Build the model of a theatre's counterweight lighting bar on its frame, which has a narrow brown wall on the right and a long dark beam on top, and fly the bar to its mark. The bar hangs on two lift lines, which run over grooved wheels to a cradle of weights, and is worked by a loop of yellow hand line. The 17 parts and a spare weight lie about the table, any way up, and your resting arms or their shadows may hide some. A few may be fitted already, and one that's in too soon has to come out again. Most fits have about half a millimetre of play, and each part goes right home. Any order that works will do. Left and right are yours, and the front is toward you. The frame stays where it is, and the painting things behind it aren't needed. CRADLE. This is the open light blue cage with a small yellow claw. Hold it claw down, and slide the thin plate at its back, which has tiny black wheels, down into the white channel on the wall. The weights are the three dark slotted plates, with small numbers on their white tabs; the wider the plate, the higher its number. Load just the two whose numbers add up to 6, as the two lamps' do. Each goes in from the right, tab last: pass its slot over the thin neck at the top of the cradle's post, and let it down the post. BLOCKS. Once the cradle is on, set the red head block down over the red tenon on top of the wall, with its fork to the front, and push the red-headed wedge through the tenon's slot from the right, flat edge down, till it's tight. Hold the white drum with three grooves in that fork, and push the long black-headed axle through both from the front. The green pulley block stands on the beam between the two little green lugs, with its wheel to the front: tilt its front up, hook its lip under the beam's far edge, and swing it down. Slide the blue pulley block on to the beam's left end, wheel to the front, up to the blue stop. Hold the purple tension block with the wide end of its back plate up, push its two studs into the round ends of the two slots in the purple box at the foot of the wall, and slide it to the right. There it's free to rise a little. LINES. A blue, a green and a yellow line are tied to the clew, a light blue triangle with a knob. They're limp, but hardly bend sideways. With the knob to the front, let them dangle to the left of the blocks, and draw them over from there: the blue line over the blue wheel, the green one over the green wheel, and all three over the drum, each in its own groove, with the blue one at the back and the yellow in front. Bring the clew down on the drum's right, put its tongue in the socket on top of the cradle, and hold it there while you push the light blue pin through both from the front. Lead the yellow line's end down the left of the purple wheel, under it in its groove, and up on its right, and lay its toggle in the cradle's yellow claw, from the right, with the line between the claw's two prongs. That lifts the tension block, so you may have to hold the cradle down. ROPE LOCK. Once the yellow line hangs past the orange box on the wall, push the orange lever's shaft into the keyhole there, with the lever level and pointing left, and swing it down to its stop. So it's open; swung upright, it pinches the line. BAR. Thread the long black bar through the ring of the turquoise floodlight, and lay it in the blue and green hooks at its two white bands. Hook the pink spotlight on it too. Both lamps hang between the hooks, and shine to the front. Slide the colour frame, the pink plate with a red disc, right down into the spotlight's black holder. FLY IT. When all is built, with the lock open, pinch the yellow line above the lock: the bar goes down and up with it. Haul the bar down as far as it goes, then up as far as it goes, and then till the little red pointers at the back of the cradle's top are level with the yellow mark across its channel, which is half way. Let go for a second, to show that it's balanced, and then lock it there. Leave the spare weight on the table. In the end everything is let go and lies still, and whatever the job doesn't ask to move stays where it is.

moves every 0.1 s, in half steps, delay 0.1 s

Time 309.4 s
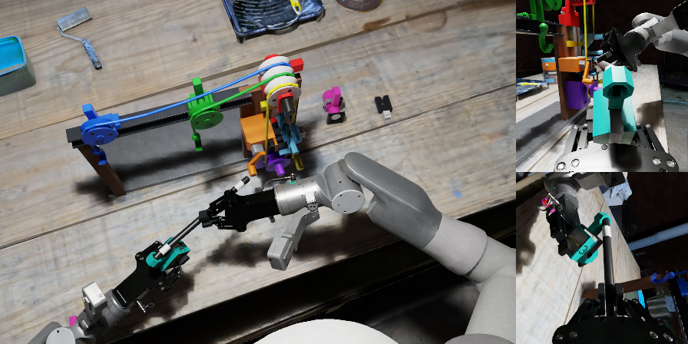C567 R476711318404521484474412540011e609707290 L465724306576478561563502422037e396686212

R492500470498492501490 L506496502
R493500469498492501490 L506496502
R492500470499492502490 L506496502
R492500470499492502490 L506496502
R503502478500496500490 L506496502
R512502487501498498490 L506496502
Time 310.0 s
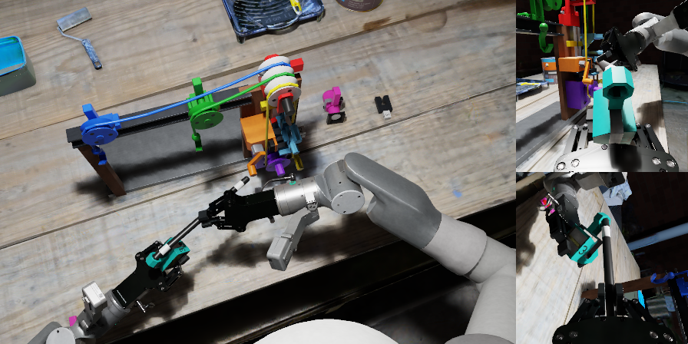C567 R477711317403520484475412540012e610707290 L466724306576478561563502422037e396686212

R518502495501500496490 L504496501
R522504504502502494490 L499496502
R523506513502504492490 L495498503
R526506518502506492490 L495498503
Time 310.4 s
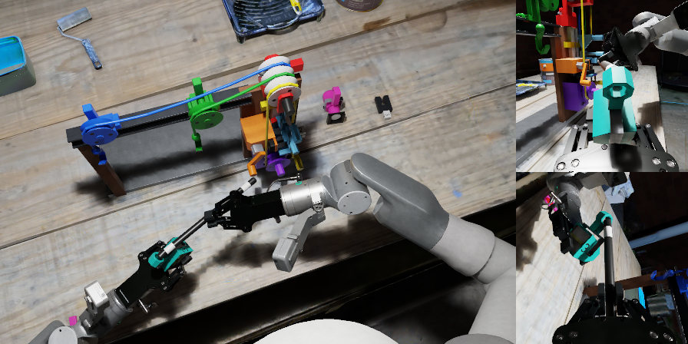C567 R480711318404523486473412539011e612706289 L467724306576477560562502422037e396685211

R516504511 L489506497490498512490e495488469
R508506502 L481514492482498524490e490470449
R503504497 L477512487479498527490
R503504497 L481508486477498527490
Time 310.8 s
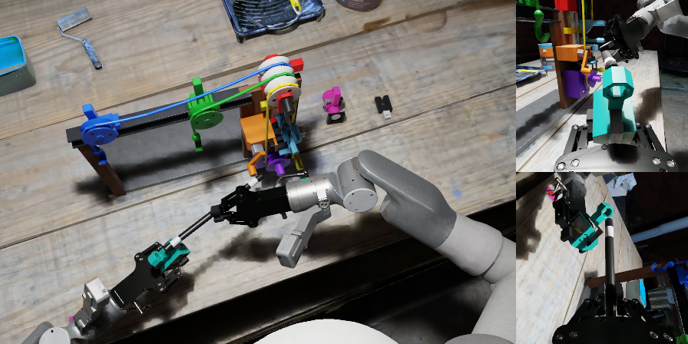C567 R482711320404525488472412539011e614704289 L464727305578495562562501422037e395681205

R502504499 L480502490479498527490
R501504498 L481502488481498528490
R499502496 L482498490482498526490
R497502495 L484496491485500523490
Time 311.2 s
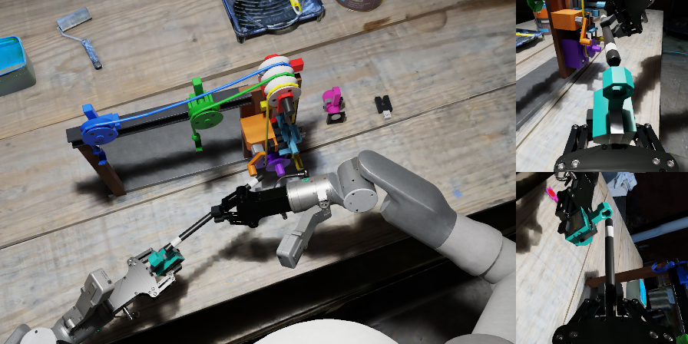C567 R482712320404525487472412539011e614704289 L461729303576521562563500423037e394674197

R495502494 L488496492488500517490
R495502494 L488498492488500517490
R493500494 L488498490486500519490
R493500494 L488496492486500519490
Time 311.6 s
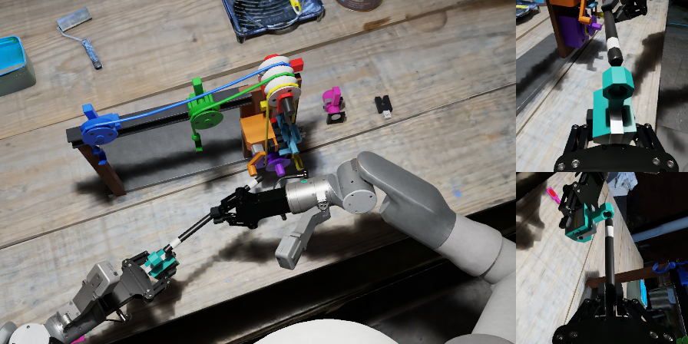C567 R482712319404526488472413539011e614705289 L459729301572537559563501423037e395670192

R495500494 L493496496495500511490
R497500497 L498496499
R497500497
hold
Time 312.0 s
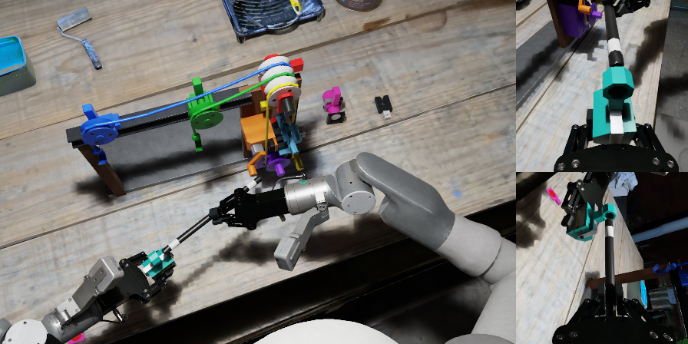C567 R481712319404526487471413539011e614705289 L458728300570542558563502423037e395669191

hold
hold
R497498497
R493498496500502500490
R492498493
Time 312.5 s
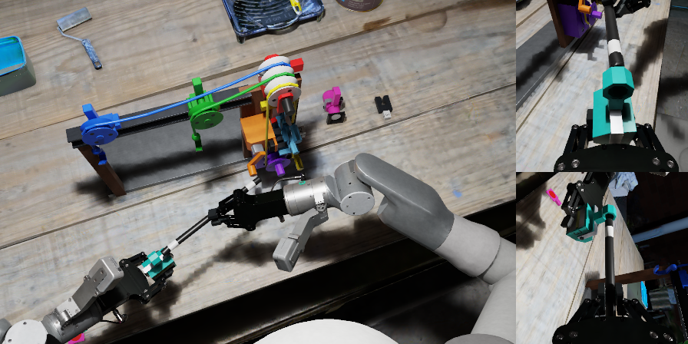C567 R480712319404526488472413539011e613705289 L458728300570542558563502423037e395669191

R492498491
R492498493
R492500493
R495500496
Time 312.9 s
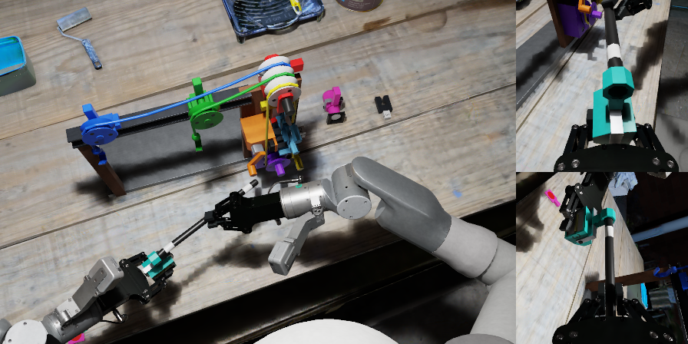C567 R479712317404526488472413539011e612706289 L458729300570542558563502423037e395669191

hold
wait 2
R493498496
R488498490
R485496487
